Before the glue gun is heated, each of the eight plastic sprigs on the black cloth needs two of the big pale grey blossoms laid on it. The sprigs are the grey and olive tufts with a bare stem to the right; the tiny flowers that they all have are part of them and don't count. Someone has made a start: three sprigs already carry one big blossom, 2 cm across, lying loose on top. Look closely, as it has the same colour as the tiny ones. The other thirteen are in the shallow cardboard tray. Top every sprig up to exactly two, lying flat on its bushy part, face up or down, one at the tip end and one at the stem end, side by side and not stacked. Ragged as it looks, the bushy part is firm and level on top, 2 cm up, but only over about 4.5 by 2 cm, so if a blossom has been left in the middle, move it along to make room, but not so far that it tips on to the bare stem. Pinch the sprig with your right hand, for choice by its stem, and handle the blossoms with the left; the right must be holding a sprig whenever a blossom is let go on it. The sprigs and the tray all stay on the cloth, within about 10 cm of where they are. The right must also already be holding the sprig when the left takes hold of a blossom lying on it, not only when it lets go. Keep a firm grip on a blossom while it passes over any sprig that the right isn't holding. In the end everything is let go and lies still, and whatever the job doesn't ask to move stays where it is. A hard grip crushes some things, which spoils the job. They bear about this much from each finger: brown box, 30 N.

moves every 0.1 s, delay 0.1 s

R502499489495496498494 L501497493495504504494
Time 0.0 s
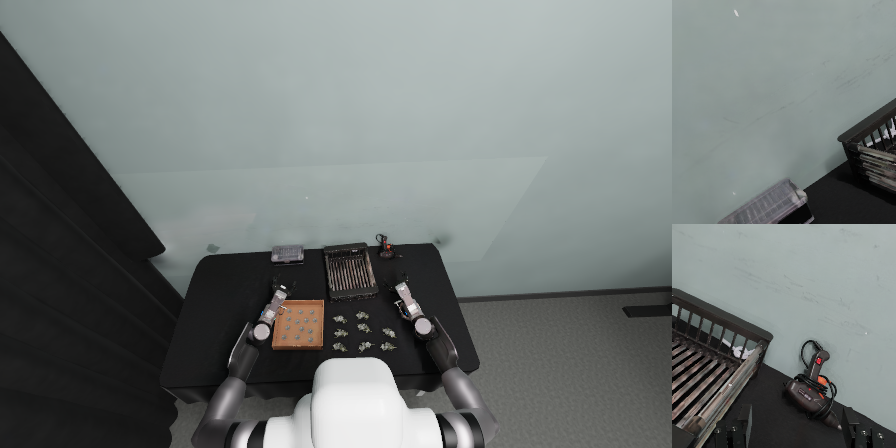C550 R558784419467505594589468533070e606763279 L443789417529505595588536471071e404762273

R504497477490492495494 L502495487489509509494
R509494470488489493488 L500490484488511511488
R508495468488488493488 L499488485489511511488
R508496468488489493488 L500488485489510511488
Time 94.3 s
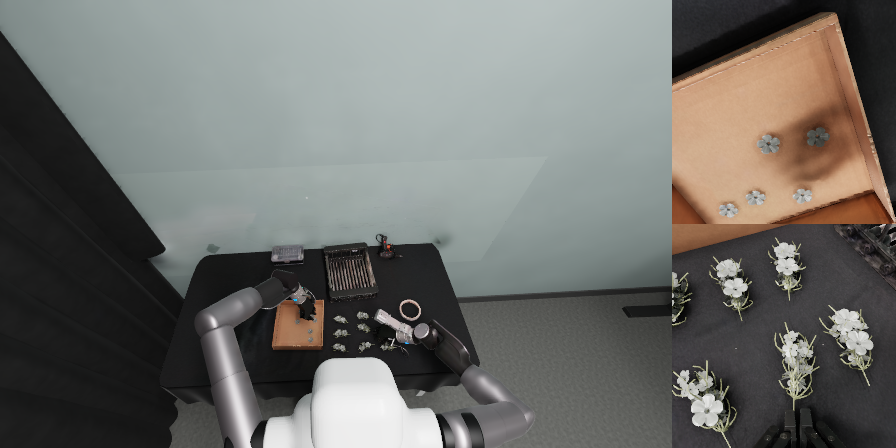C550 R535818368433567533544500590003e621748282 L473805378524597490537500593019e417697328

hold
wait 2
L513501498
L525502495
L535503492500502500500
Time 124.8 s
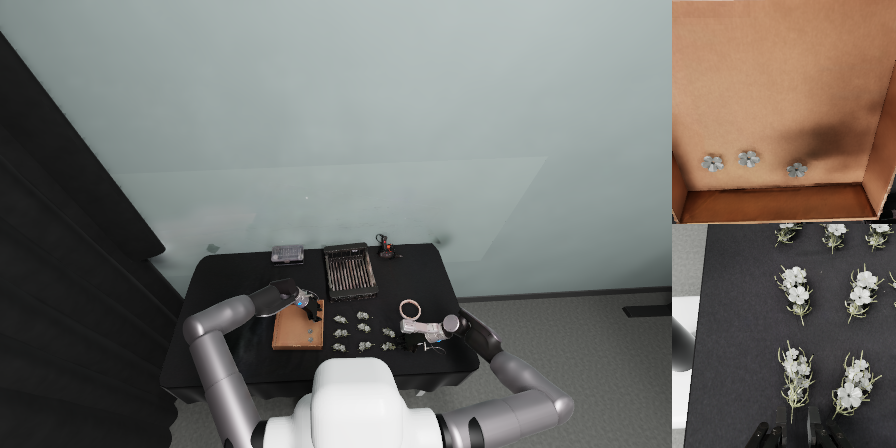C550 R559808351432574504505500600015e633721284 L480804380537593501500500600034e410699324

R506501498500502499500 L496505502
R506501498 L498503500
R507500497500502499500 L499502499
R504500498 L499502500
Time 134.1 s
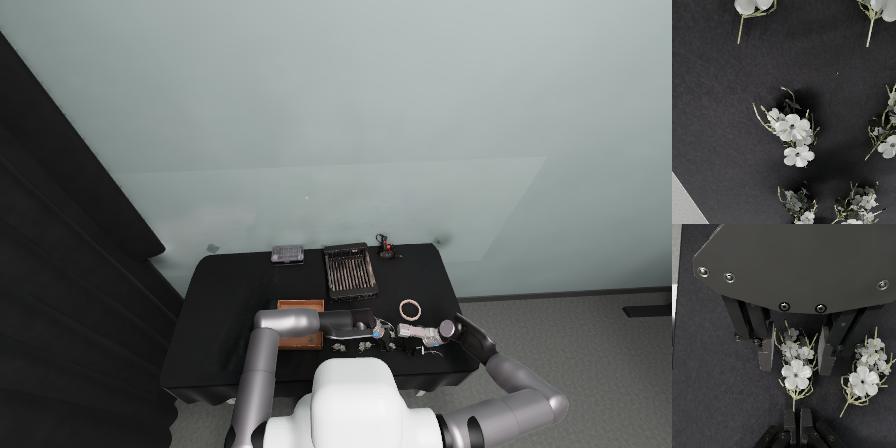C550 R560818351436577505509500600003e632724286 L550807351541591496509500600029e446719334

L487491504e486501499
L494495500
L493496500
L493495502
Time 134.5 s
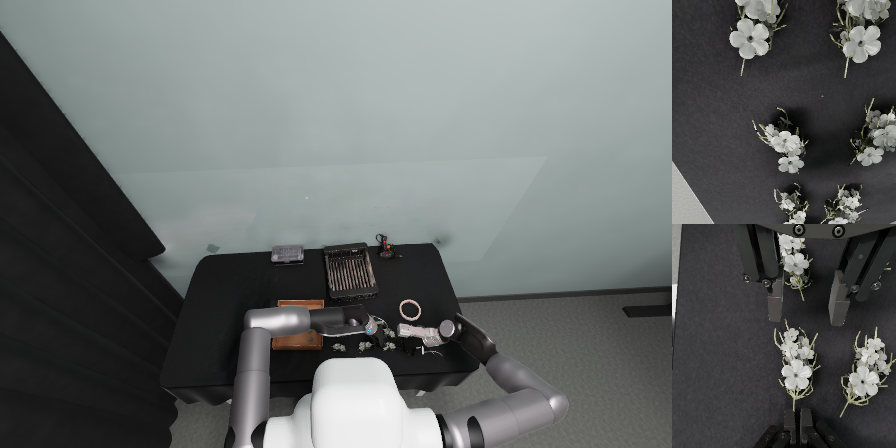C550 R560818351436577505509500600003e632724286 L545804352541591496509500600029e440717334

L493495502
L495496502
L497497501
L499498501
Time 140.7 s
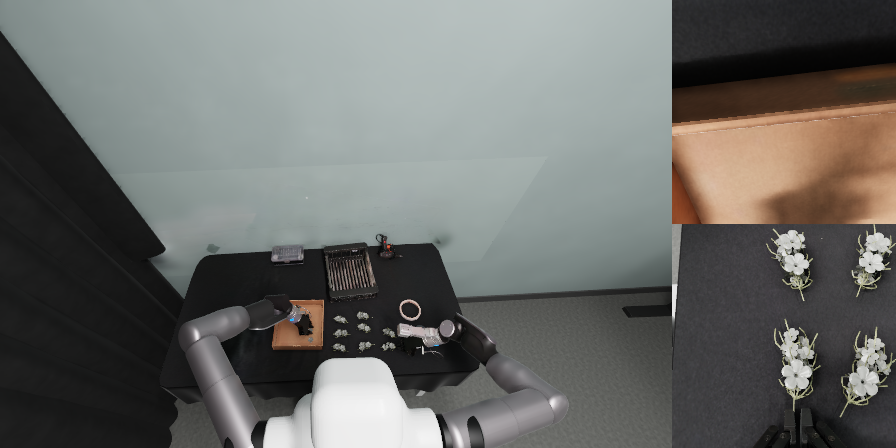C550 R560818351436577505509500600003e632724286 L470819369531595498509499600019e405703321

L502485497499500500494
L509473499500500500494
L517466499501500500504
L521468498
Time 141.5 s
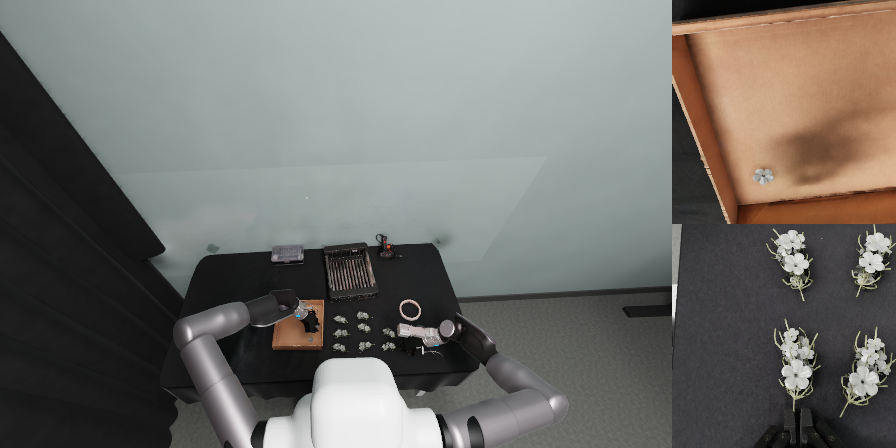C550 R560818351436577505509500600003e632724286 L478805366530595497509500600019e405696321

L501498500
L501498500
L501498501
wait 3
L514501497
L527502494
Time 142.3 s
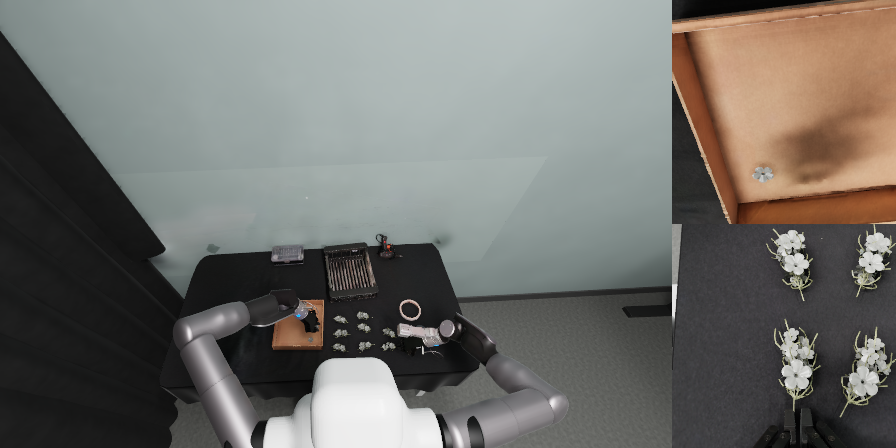C550 R560818351436577505509500600003e632724286 L479804367530595498508500600019e406696321

L537503490
L537503489
L538503489
L525502492
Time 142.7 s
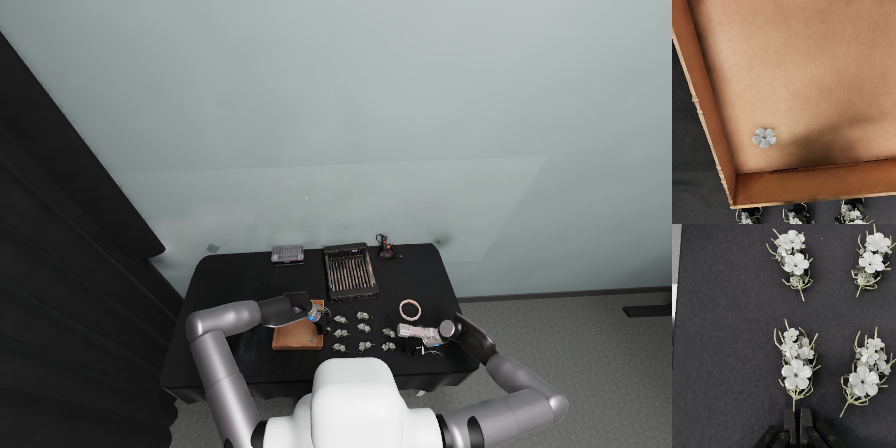C550 R560818351436577505509500600003e632724286 L493805364530595498508500600019e412698325

L525503492
L530504493
L538503490
L525502494
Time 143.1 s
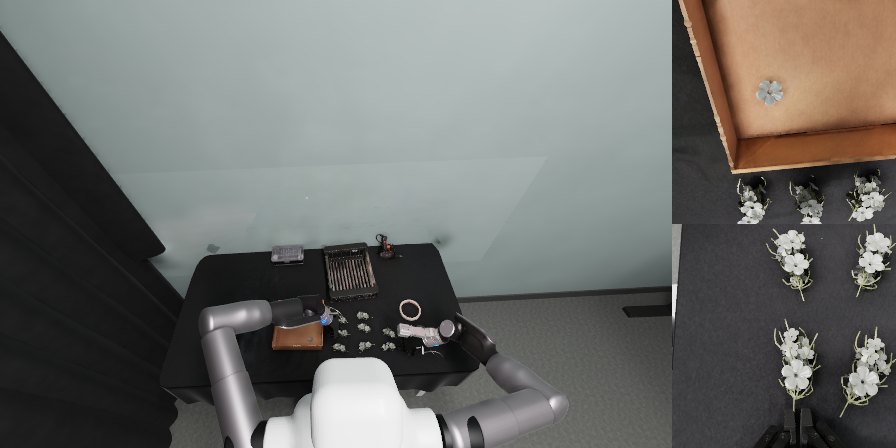C550 R560818351436577505509500600003e632724286 L505806361530595498509500600019e418700329

L525502494
L530503494
L538503490
L525503493
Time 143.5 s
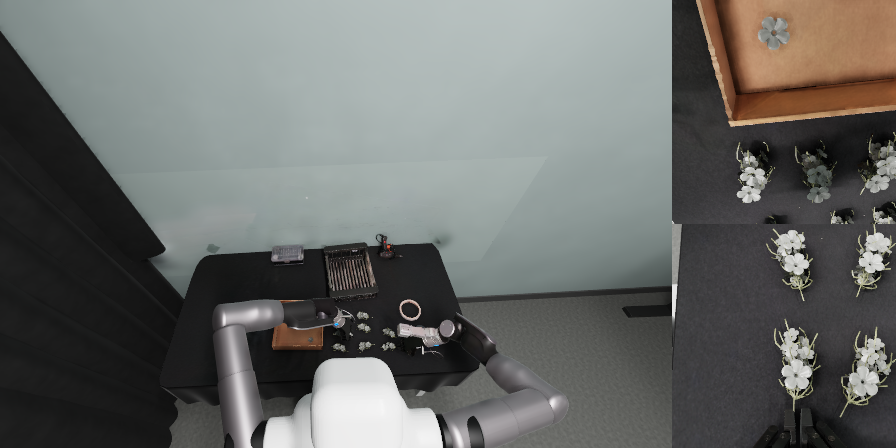C550 R560818351436577505509500600003e632724286 L516807358530595498509500600019e426703332

L525502493
L531503494
L539503490
L525502493
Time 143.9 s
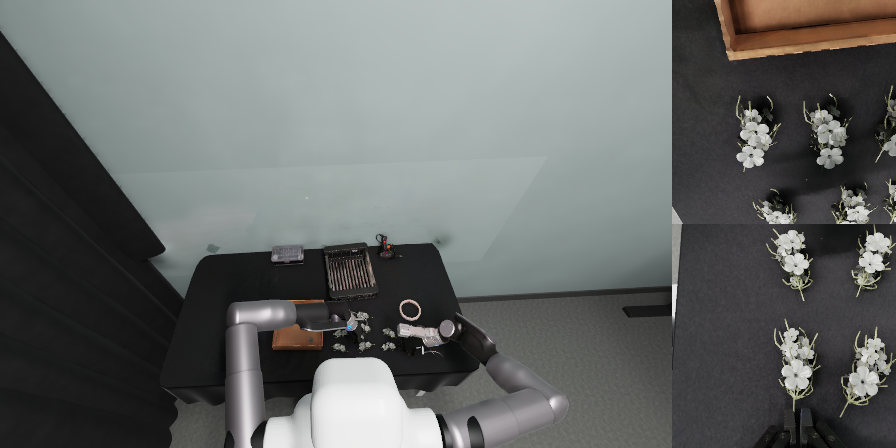C550 R560818351436577505509500600003e632724286 L528808356530595498509500600019e434706334

L525502494
L530503494
L538503489
L525503493
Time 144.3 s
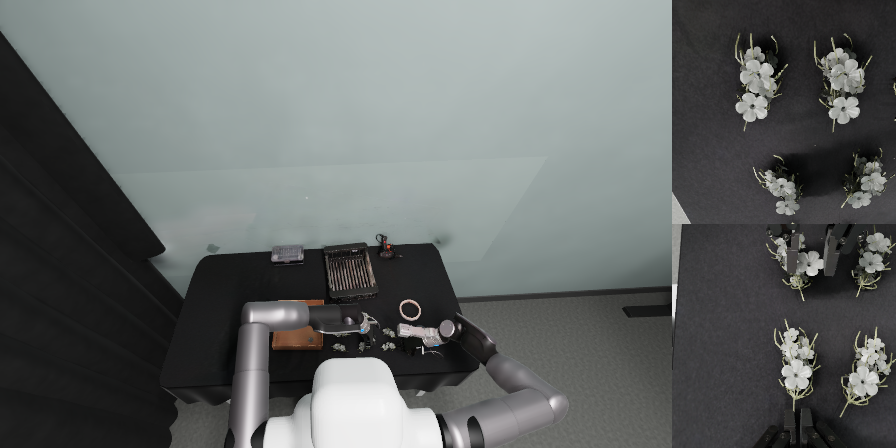C550 R560818351436577505509500600003e632724286 L539808353530595498509500600019e443709335

L525506494
L529510495
L525511493e520520497
L513512497e509519497
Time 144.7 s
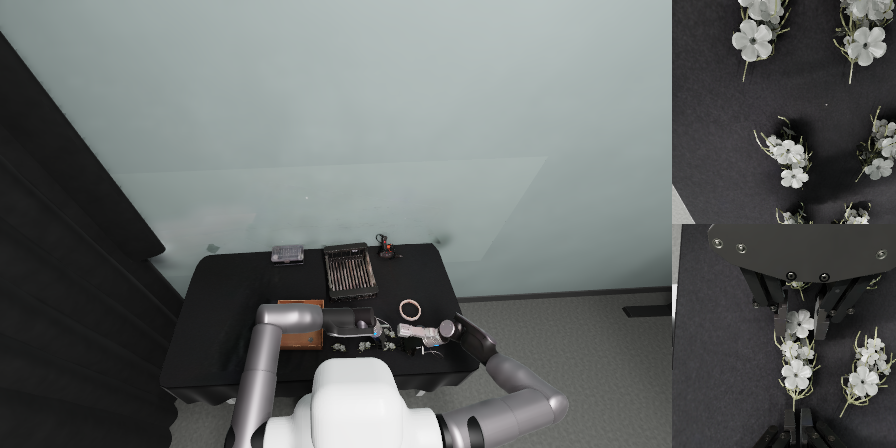C550 R560818351436577505509500600003e632724286 L549811351530595498510499600019e451713335

L504508498
L502503498
L501501500
hold
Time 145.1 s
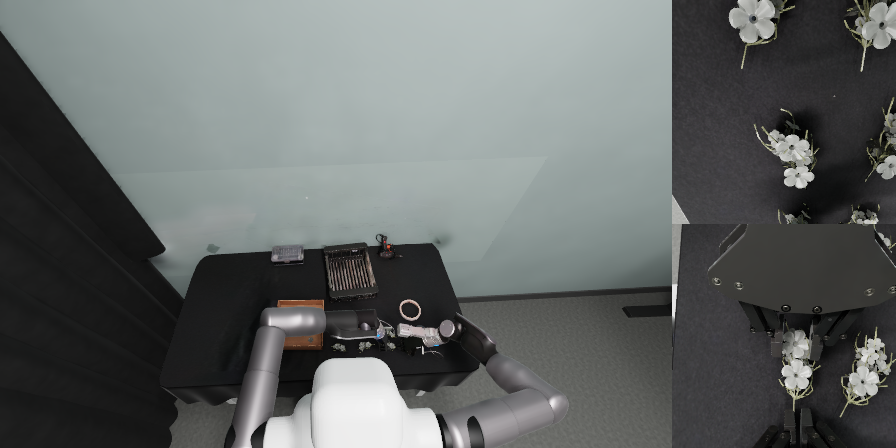C550 R560818351436577505509500600003e632724286 L550813351531595497509500600019e453717334

L501502500500500500514
L501502500500500500511e497509499
L500501500500500500508e497510499
hold
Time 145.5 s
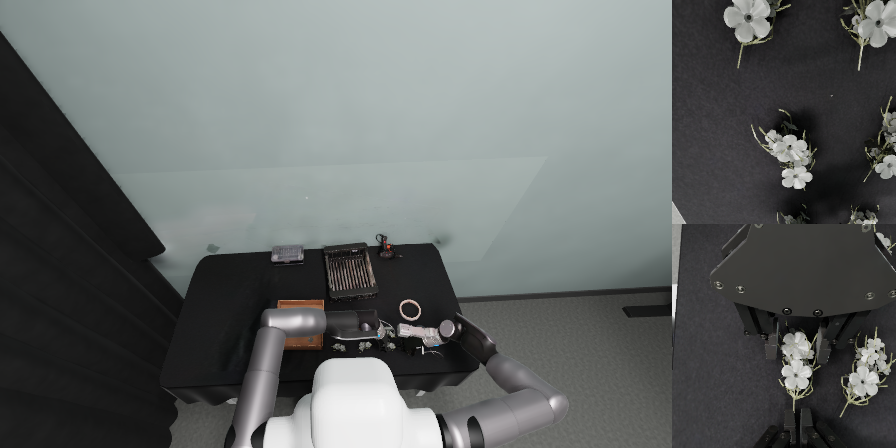C550 R560818351436577505509500600003e632724286 L550813351530595498509500600030e453718334

L499500500
L499499501
L496492501
L493486502
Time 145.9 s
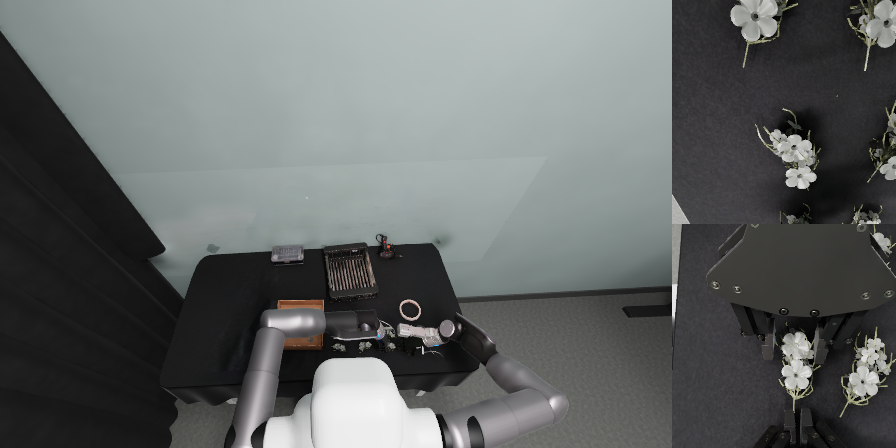C550 R560818351436577505509500600003e632724286 L549813351530595497509500600030e451718334

L485480504
L477478506
L480484506
L488491504
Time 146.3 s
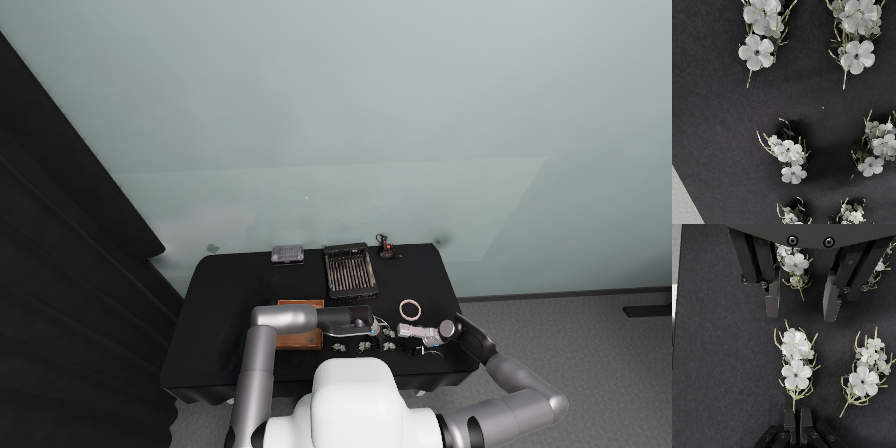C550 R560818351436577505509500600003e632724286 L542805353530595498509500600030e445714335

L493495501
L493496502
L493496501
L493496501
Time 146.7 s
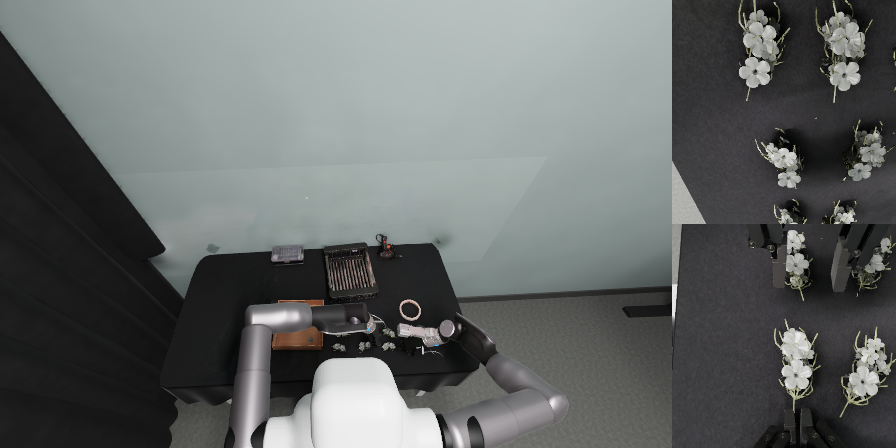C550 R560818351436577505509500600003e632724286 L540804353531595498509500600030e442712335

L495496501
L497498501
hold
hold
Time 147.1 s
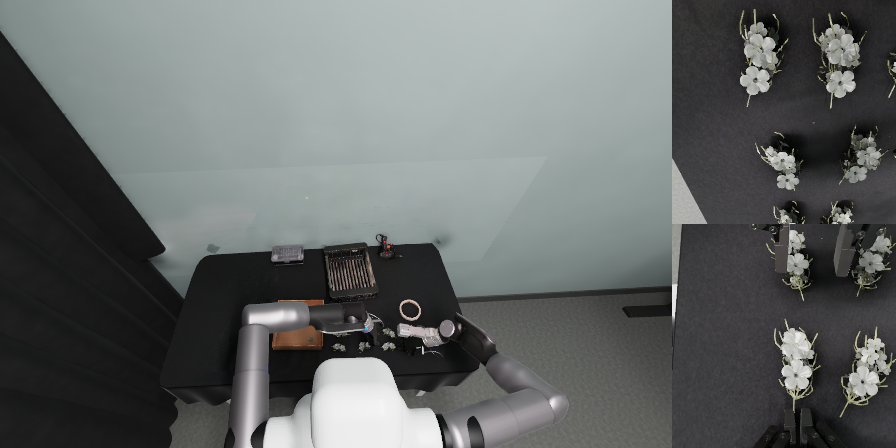C550 R560818351436577505509500600003e632724286 L538803353531595497509500600030e439710334

hold
R500500500500500500514 L485499500499506498500
R500500500500500500513 L471498501498511497500
R500500500500500500509 L471500506500507499500
R500499500 L473499504500507499500
R500498500 L469498500498511497500
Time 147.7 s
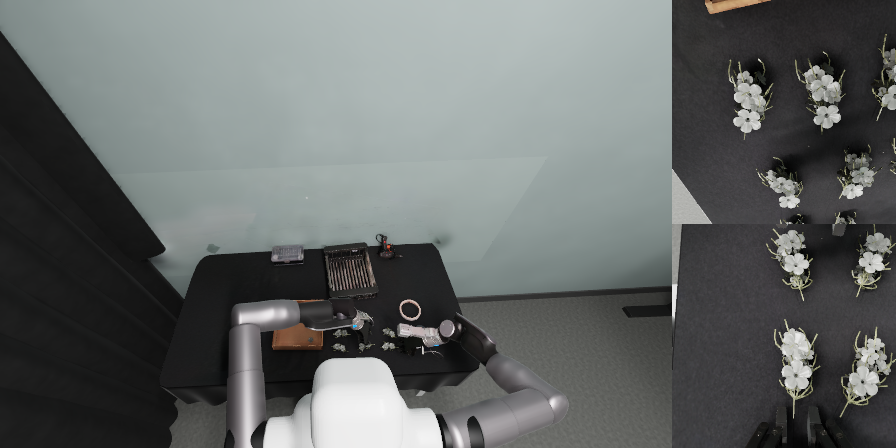C550 R560818351436577505509500600015e632724286 L529802353534594491523501597030e432707333

R500498500 L464499505499510497500
R501493500500501500500 L464500505499510498500
R502488500500503500500 L463499503498512497500e487482495
R503487501501503500500 L466499505499510498500e491480496
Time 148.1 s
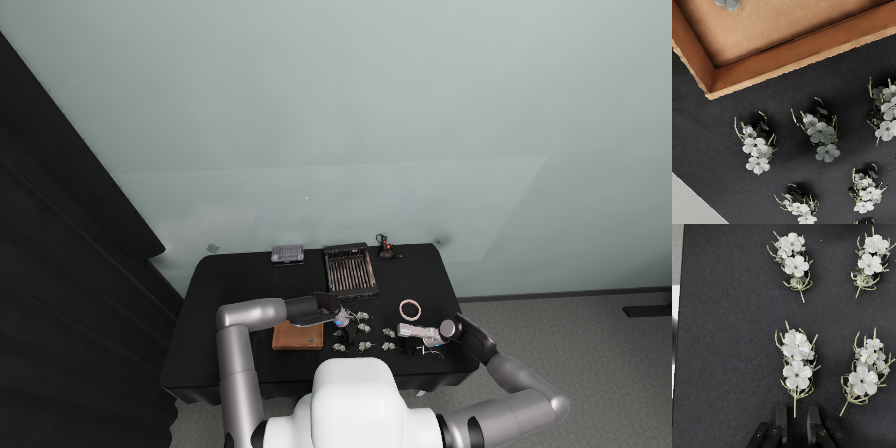C550 R560816351436577506511501599015e633723285 L515802352537591482540502592030e424703331

R503488502500508500500 L463499507500510499500
R503487503500514499500 L463499505499512497500
R502491500500510499500 L472500505499507498500
R502493500499510499500 L474500505499506499500e497491498
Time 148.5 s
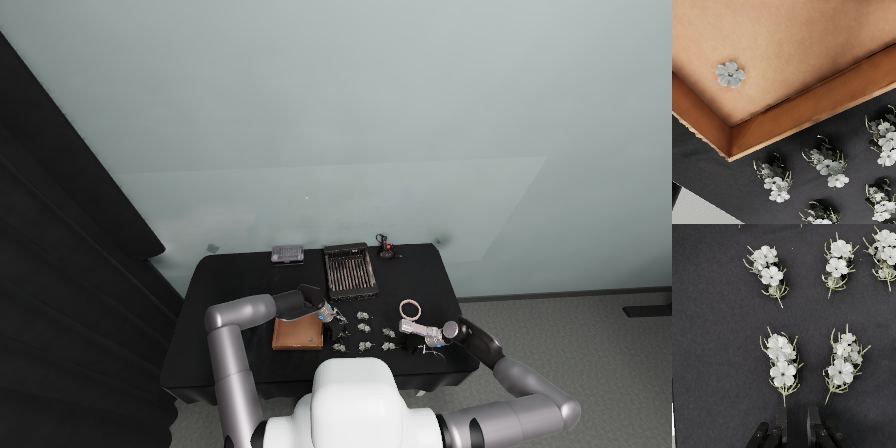C550 R561811352438577515524500597015e635718281 L502801354536590476552502585030e420699330

R504492506499515499500 L471499502499510498500e498491498
R504493508500515499500 L467500505500510498500
R504497508500513499500 L470500504499509498500
R502500507499512499500 L474500503499507498500
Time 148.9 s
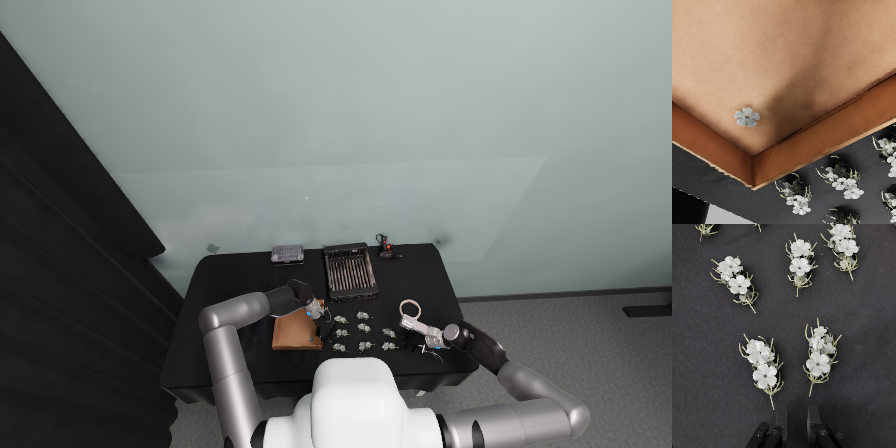C550 R563808356444578528544500590015e636715278 L491800354536588469565501576030e418697329

R502500507499511500500 L476501503499507498500
R501500507500510500500 L478502502499506499500e500499500
R502501506500509499500 L481503503499505499500e502499501
R500501502499505500500 L483503502500503500500
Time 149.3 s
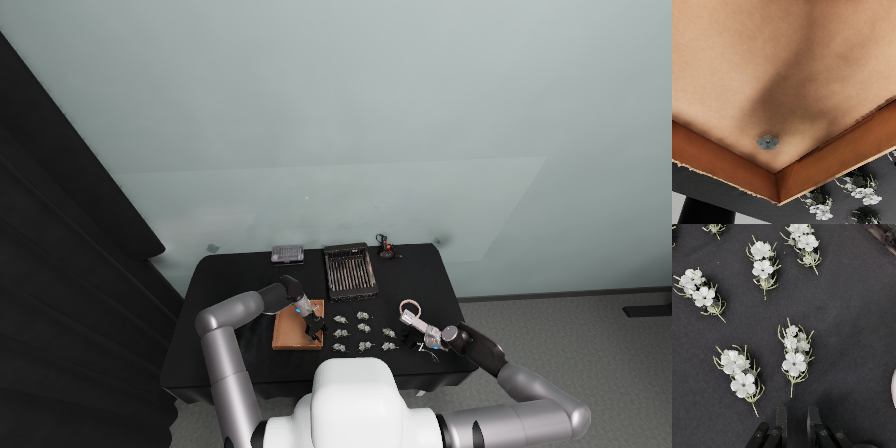C550 R564808359450579535557500582015e636715277 L482801354535587464571500570030e417698328

L486504502
L491503501
L493503501
L492505500
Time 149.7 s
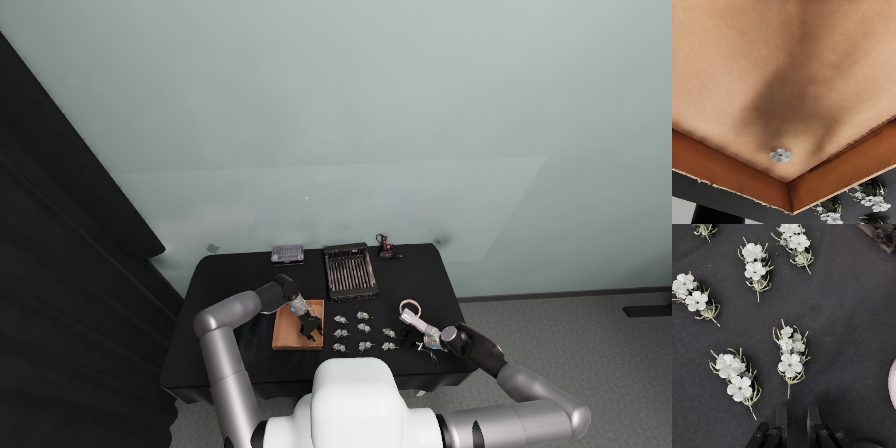C550 R564808359450579536558500581015e636715277 L478801355535587464572500569030e416698328

L492505500
L494505501
L495505501
L495505501
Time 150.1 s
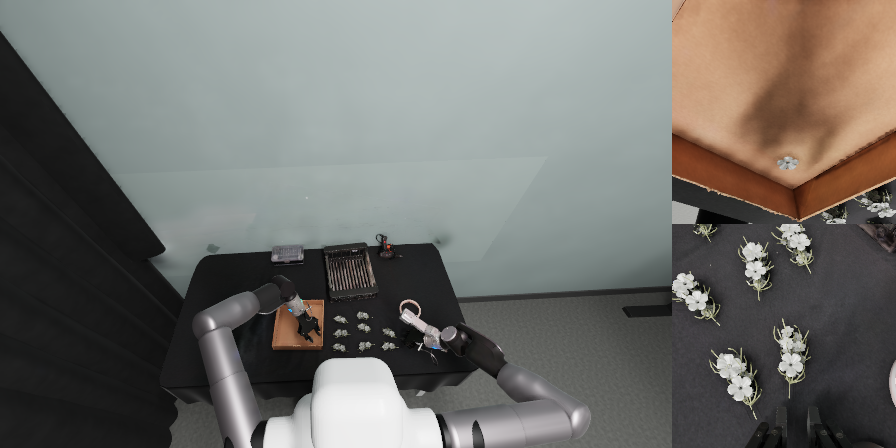C550 R564809359450579536558500581015e636715277 L476803355535587464572500569030e415699327

L495505500
L494506500
L495505500
L498503501
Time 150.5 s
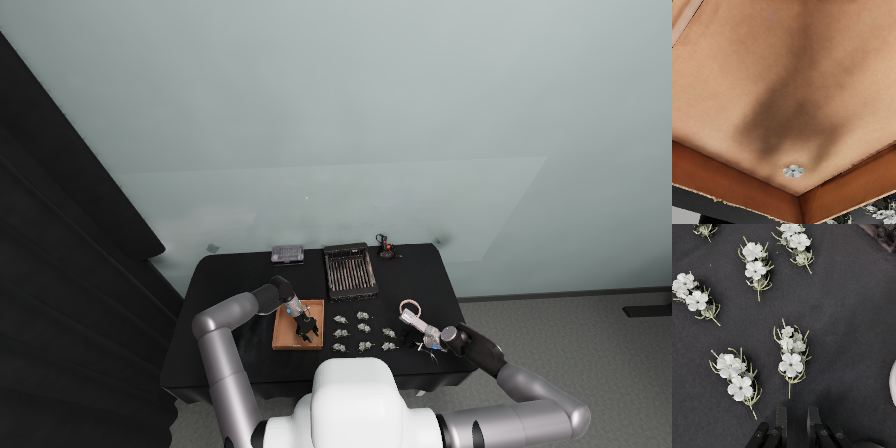C550 R564809359450579536558501581015e636715277 L474804355535587464572500569030e415700327

hold
hold
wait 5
R498505501 L496509505
R495511502 L491519510
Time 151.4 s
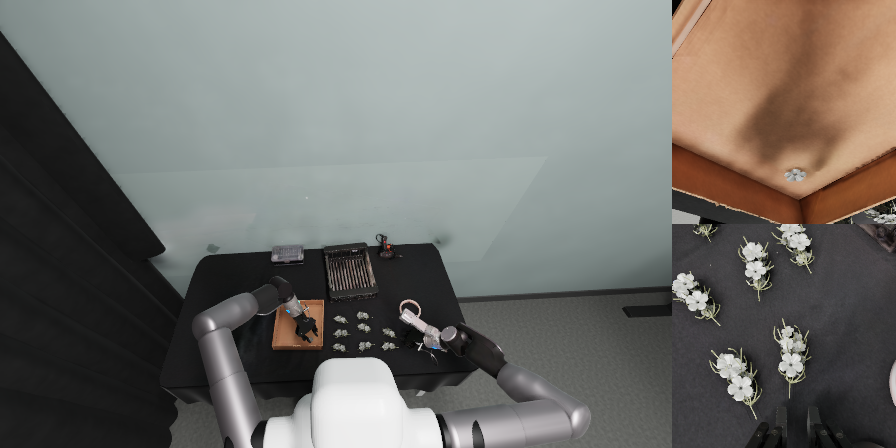C550 R564809359450579535558501581015e635716278 L473805356535587465572500569030e415702327

R494513502 L492529507
R494512502 L496534502
R496511502 L499526498
R497510502 L499517498
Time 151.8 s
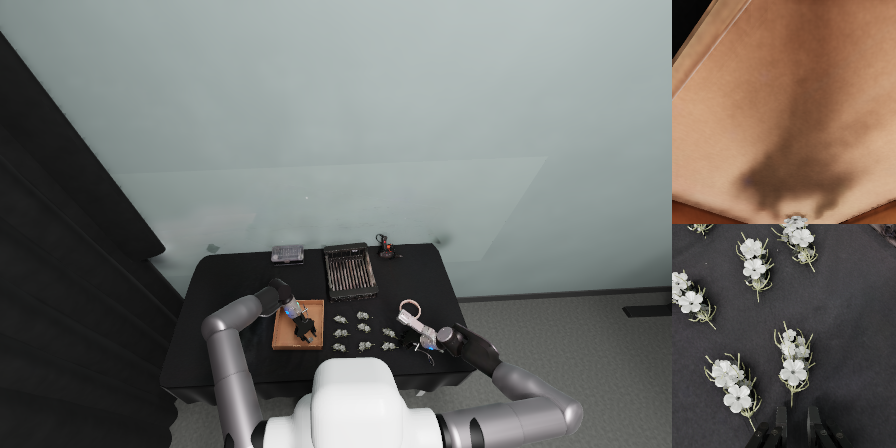C550 R561814360450579535558501581015e635719280 L471817358535587464572500570030e418708329

R498510501 L499509500
R498509501 L499505499
R499509500 L499503499500500500494
R499508500 L499503499500500500494
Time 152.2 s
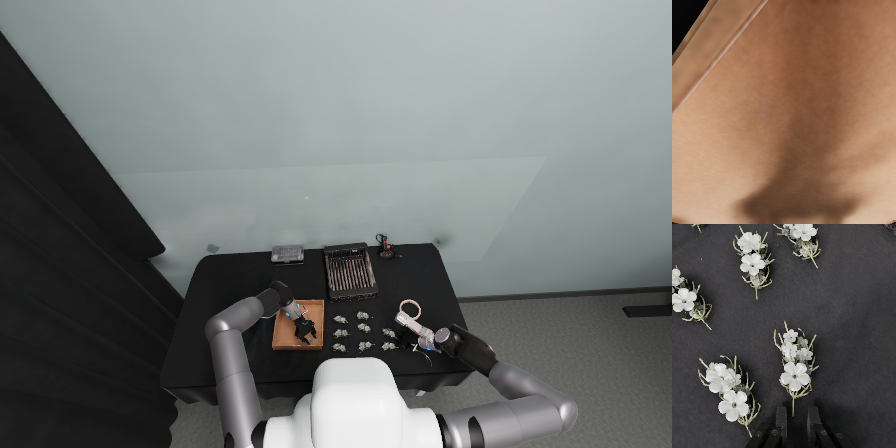C550 R561817361449579535558501581015e634721281 L471818358535587465572499569028e419711329

R500505500 L499503499499500501488
L498503498499500501488
L497503497499500501488
L497502498500500501490
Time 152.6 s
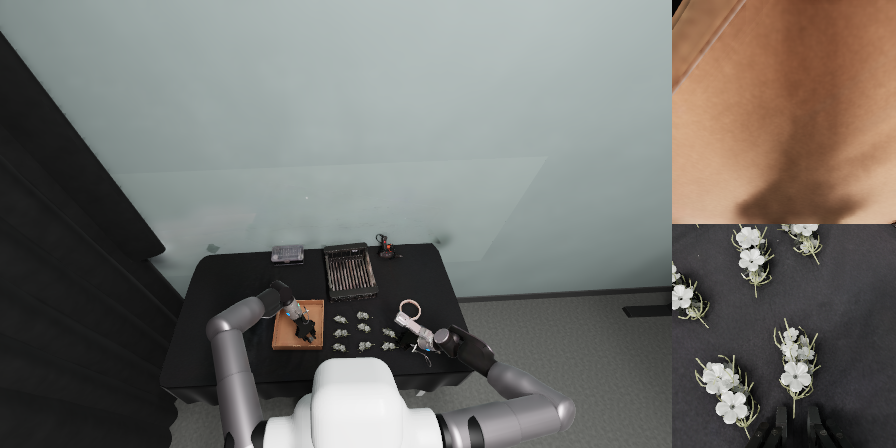C550 R560818361450579535558501581015e633722282 L472818358535587465572499570018e419711329

L498493498500500501494
L498485498499500501494
R500500500501500499494 L505478501500500500494
R500500500501500500494 L510477503500500500504
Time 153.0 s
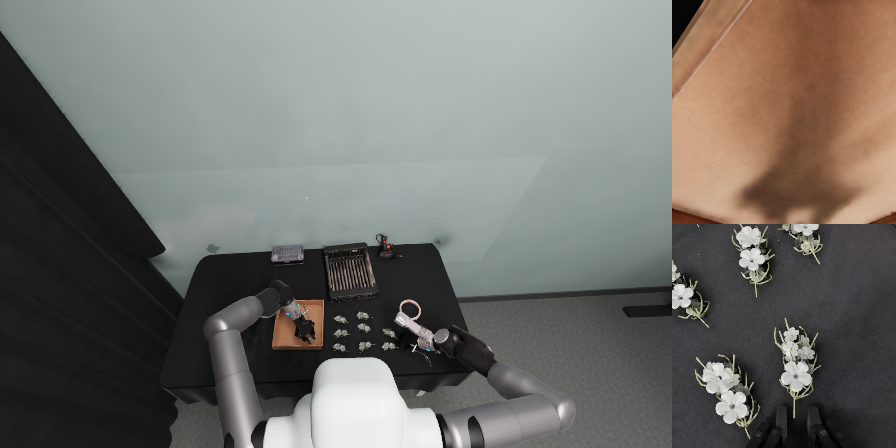C550 R561818361450579536558500581013e633722282 L472815357534587464572500569018e419708329

R499500499500500500492 L512479502
R501500499499501500494 L509484502
R500499500500501500495 L509487501
L508490501
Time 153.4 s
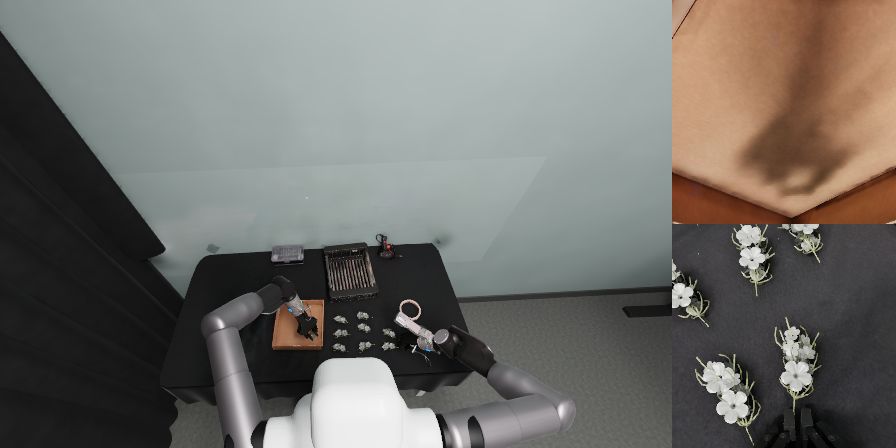C550 R561818361450579536559500581003e634722282 L475808358534587464572501569018e419704329

L508491501
L508492501
R500500501500500500504 L507492501
R500500500 L507492501
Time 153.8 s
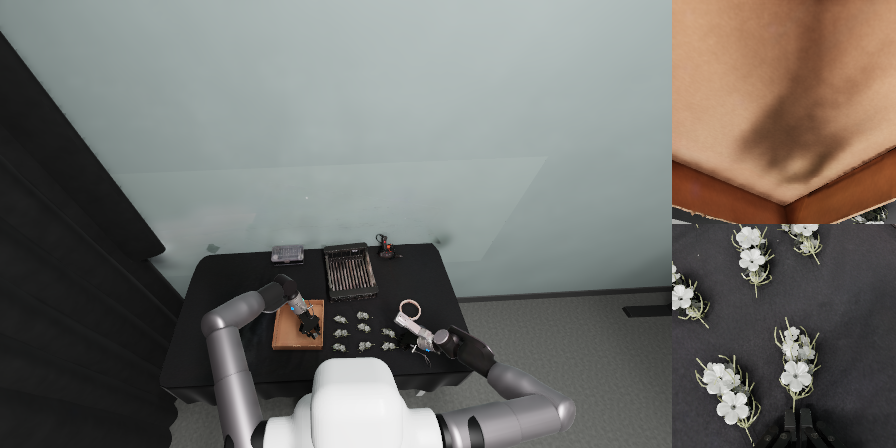C550 R560818361450579536559500581003e634722282 L477806358534587464572501569018e419703329

L506493501
L504496500
R500500500 L502497500
L502498501
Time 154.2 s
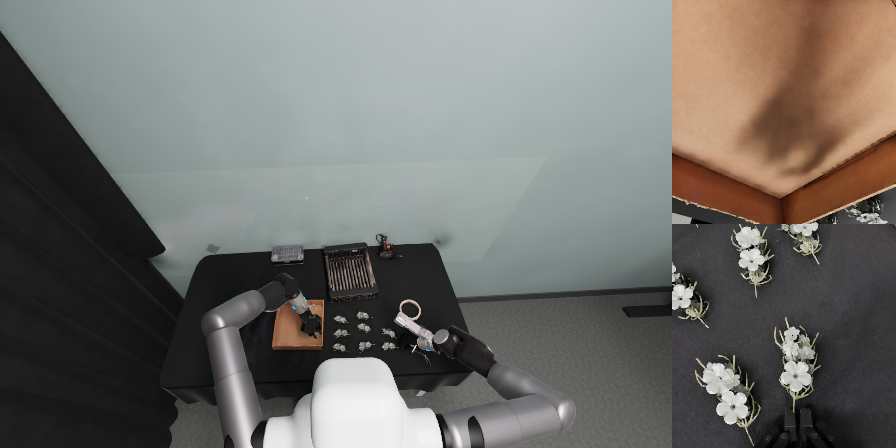C550 R560818361450579536559500581003e634722282 L479805358534587464572501569018e419702329

L501498501
L501498501
L501498501
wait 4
L514501501500496500500
L528502503500492500500
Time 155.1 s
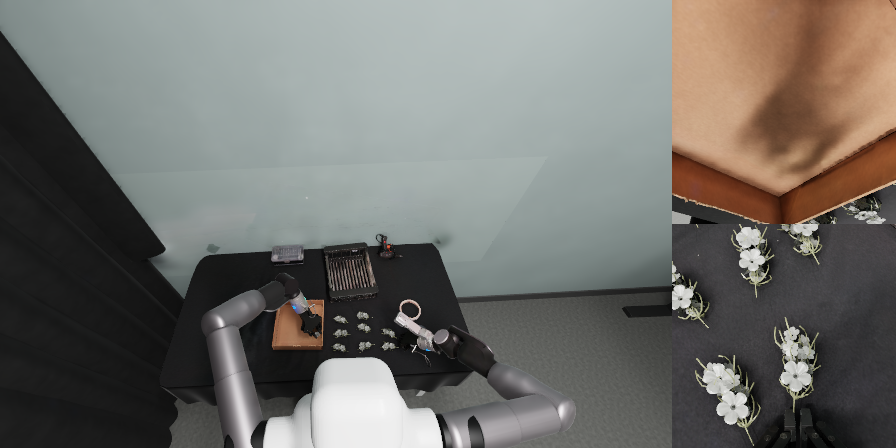C550 R560818361450579536559500581003e634722282 L482804359536587466569501573018e421702330

L537502501500491499500
L537503501500490499500
L537504500500490500500
L524502498500495500500
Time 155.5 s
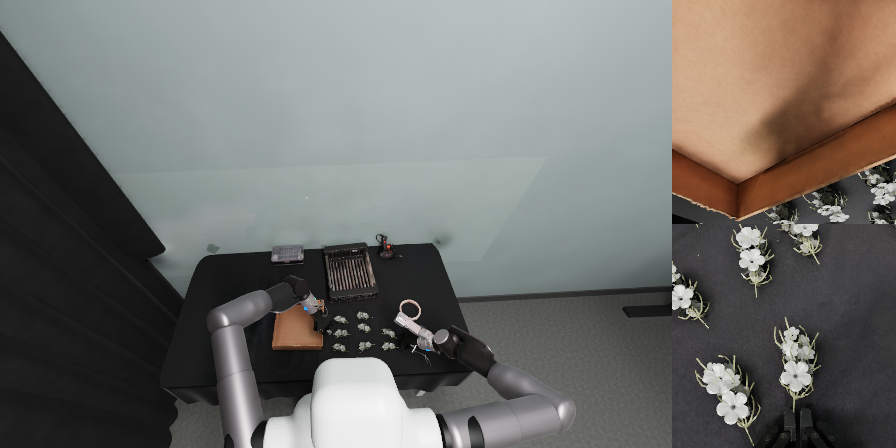C550 R560818361450579536559500581003e634722282 L495805361540587471558500581018e423702331

L524502498500495499500
L530503502500491500500
L538503500499491500500
L526503498499495499500
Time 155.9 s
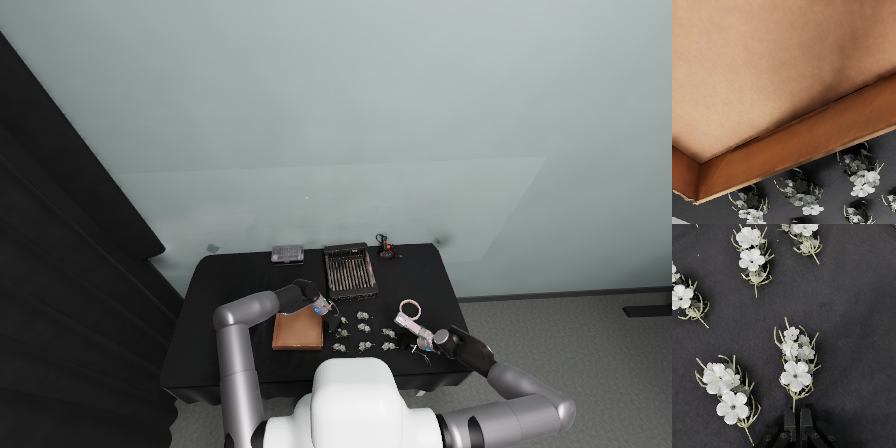C550 R560818361450579536559500581003e634722282 L506806362543587476549500587018e427703332

L525503499500494499500
L530504502500491500500
L538503499499491500500
L525503499500494500500
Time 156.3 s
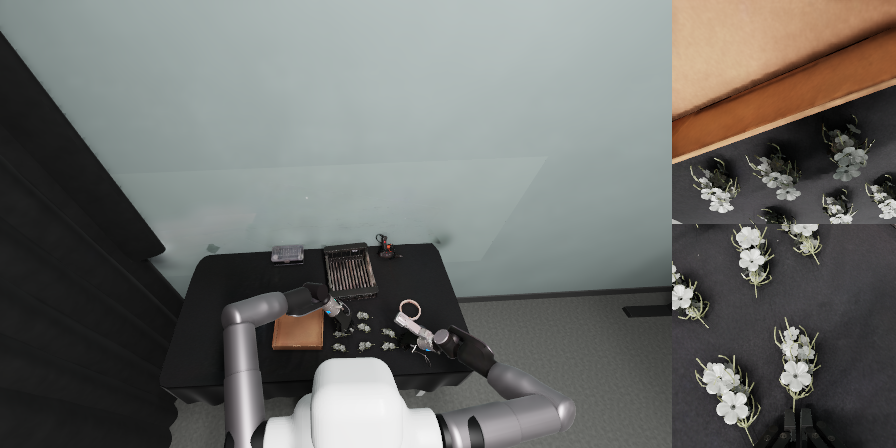C550 R560818361450579536559500581003e634722282 L518807363546587481539500592018e432704333

L524503501500494499500e507510501
L531503502500491500500e510512501
L539503500500490499500
L526502498499494499500
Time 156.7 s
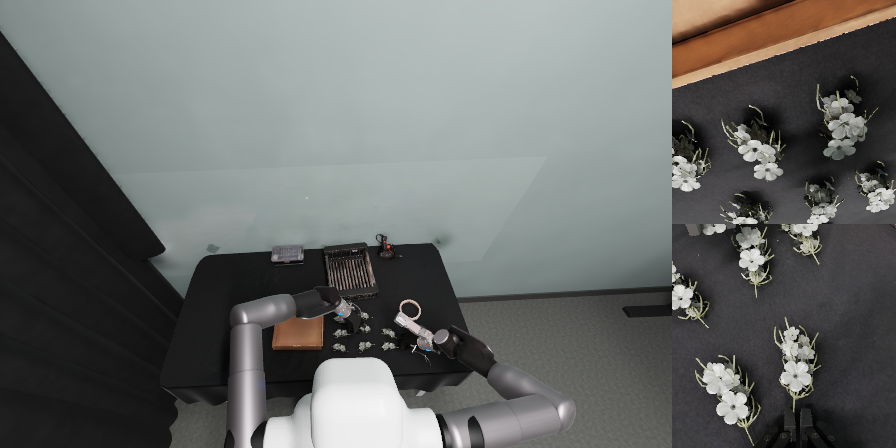C550 R560818361450579536559500581003e634722282 L530807365548587487527499596018e437708334

L524503499499496500500
L530504503500495500500
L539503501500495499500
L525503500500496500500
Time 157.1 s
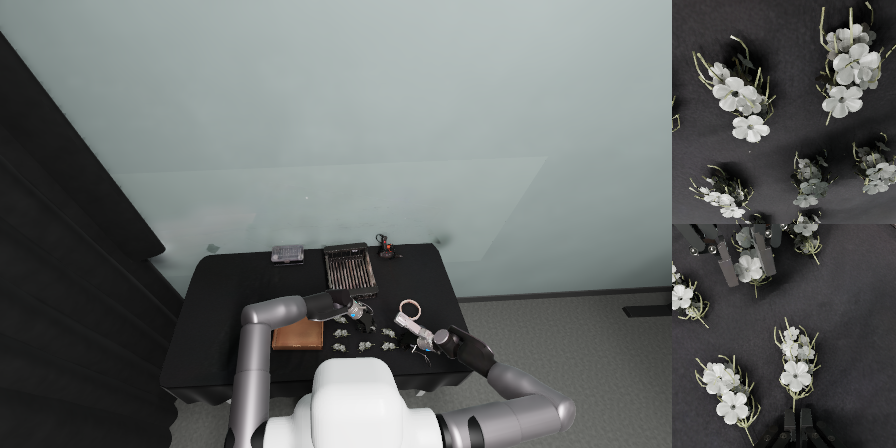C550 R560818361450579536559500581003e634722282 L541808366549587490520500598018e444711335

L524507500
L528511501e525521496
L525512497e520522496
L515511496
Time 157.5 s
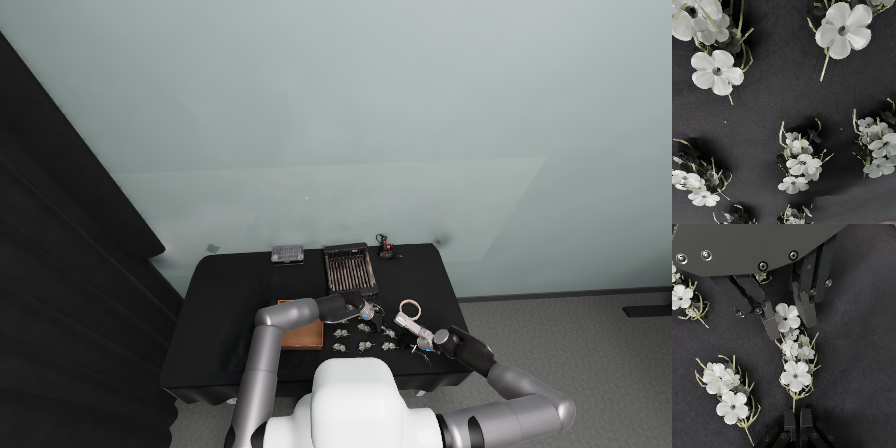C550 R560818361450579536559500581003e634722282 L551811366549587491519499598018e452716334

L504508499
L501504499
L500502500
L500503499
